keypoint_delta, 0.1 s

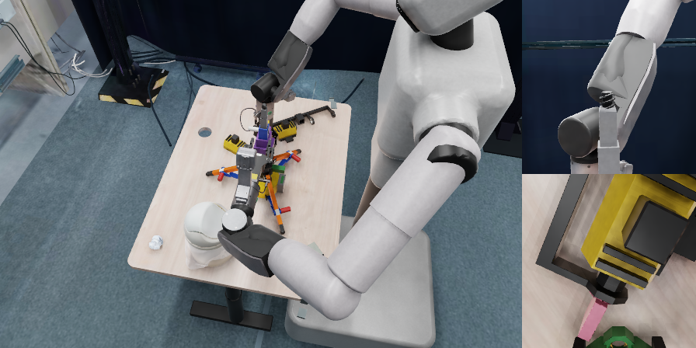R 16 1096 953, -1 100 0, 75 1 -66, 47. L 0 856 737, 21 0 98, 98 1 -21, 40. Camera 1121, 0 80 60, 100 0 0

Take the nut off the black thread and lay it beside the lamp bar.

R499502499510500492492500508 L500500500504500499496500501
